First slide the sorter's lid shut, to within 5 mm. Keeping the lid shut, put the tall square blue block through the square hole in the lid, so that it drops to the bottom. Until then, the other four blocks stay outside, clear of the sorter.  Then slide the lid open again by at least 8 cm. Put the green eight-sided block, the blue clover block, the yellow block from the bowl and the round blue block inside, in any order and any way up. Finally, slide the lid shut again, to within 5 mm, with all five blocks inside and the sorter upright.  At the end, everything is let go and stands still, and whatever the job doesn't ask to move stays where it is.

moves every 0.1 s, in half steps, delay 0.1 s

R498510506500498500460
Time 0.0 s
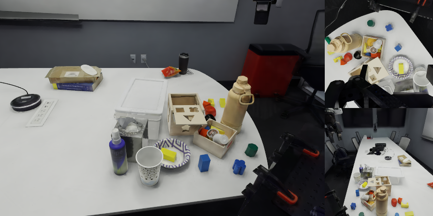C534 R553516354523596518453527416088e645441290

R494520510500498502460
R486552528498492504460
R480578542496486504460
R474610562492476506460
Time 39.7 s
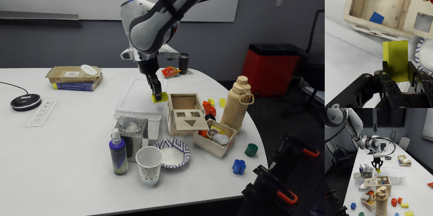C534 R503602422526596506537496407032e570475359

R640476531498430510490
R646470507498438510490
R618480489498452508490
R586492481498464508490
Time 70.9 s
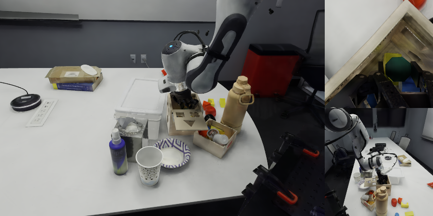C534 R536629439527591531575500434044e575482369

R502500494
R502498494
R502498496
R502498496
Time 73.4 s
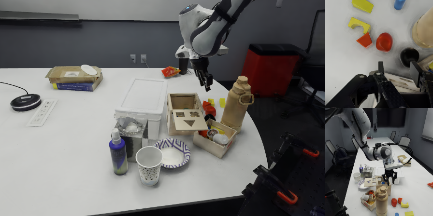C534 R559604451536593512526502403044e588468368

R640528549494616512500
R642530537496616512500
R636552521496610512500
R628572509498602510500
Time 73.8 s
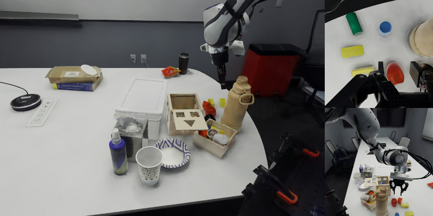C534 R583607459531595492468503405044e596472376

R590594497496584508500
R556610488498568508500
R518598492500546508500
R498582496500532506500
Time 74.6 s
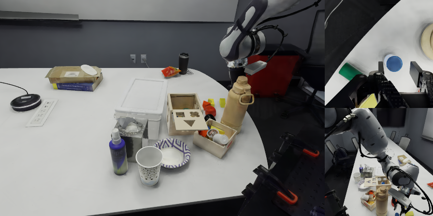C534 R601625456522595480426502432044e602481384

R488508508498504506500
R488510504498504506500
R490510504496502506500
R494510502
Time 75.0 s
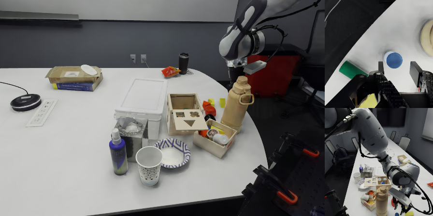C534 R600625457520596480425502434044e602482384

R496506500
hold
hold
R500496498
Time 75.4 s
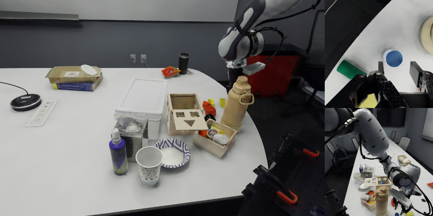C534 R599627457519596479425500434044e603483385

R500496498
R500496498
hold
hold
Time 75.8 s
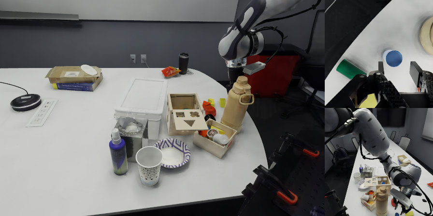C534 R599626457518596478425499434044e603484385

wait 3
R502510500
R504522500
R508544496
R510564492
R510566492
R508560494
R504542502
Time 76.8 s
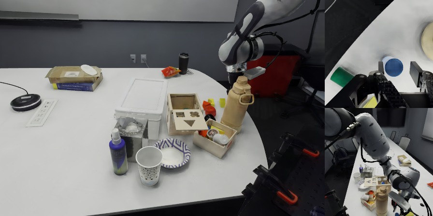C534 R601632454519595476425498434044e603486387

R500524508506500502500
R498512512506500502500
R498508514506500502500
R498508512506500502500
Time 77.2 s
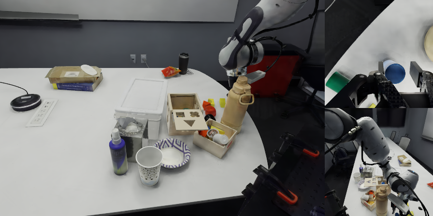C534 R601636453519595476425498434044e603488387

R498508512506500502500
R498508508
R500508504
R500506500
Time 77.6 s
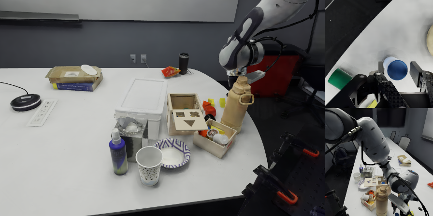C534 R601636455518596478425499434044e603489387

R500504498
hold
hold
hold
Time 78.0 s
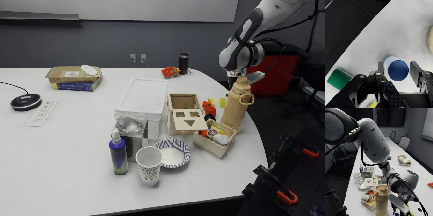C534 R601637455518596478425499434044e603489388

hold
R500498498500500498460
R500498498500500498460
R500496498500500498460
R500496498500500498470
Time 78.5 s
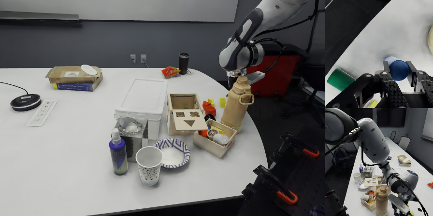C534 R601637455518596478425499434030e603489388

R500496498500500498471
R500496498500500498471
R500496498
R500496498
R498482496
R498470492
R496452496
R496436498
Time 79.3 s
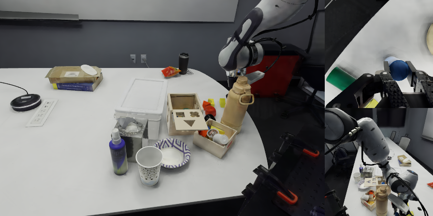C534 R600636455518596479425500434029e603488387

R492412506
R486394510
R466376500
R448366490494498496490
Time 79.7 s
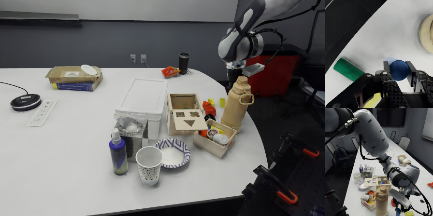C534 R597626458518596480425500434029e602482384

R414368473494498494490
R386374459494496494490
R362394447494496494490
R350412439494496494490
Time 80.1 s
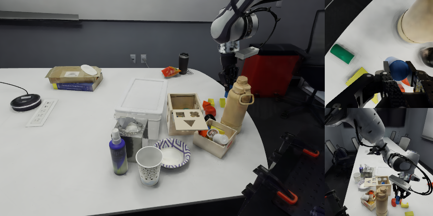C534 R583608456519596479426499433029e599474378

R346432437494496492490
R344446439494496492490
R342454445494496492490
R340460449494496492490
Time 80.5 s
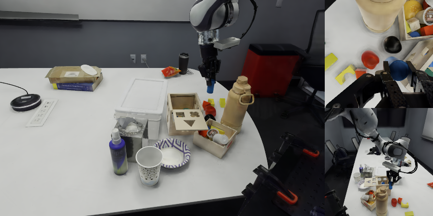C534 R557598446521595477428499431029e591470372

R354470457496498494490
R366482465496500494490
R402502477496500494490
R432518487496502494490
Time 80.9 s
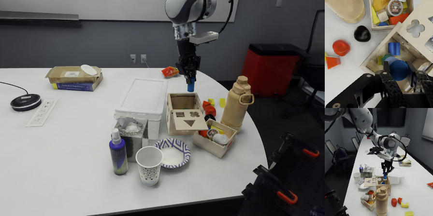C534 R534592436523594477430500429029e584471368

R468532498
R494538504
R504530508
R504518510
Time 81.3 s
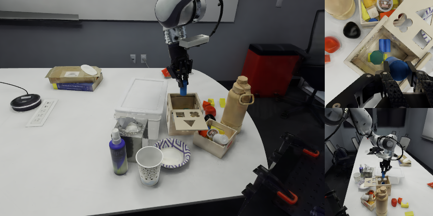C534 R528595433525594476430500429029e580475368

R500508514
R500502516
R500502516
R500504514
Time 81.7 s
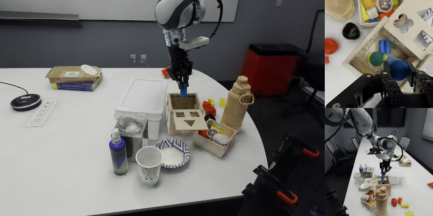C534 R528596433525594475430500429029e580476369

R502504512
R502504508
R502502504
hold
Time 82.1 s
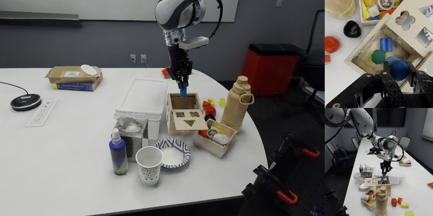C534 R528597435525594475429500430029e580477369

hold
hold
hold
hold
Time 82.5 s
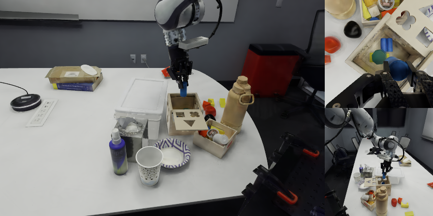C534 R529597435525594475429500430029e579478370

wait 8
R500514500496498496490
R498528500490498490490
R504558494490496490490
R508588492494496492490
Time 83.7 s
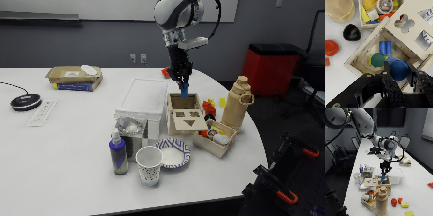C534 R529597433527592472429500430029e579479370

R518610486
R524618484
R522608486
R524594488
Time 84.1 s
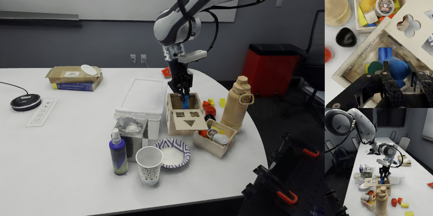C534 R532611430530590468429499429029e577486373

R520570490
R518550494506498502490
R514528502506498502490
R510516506506498502490
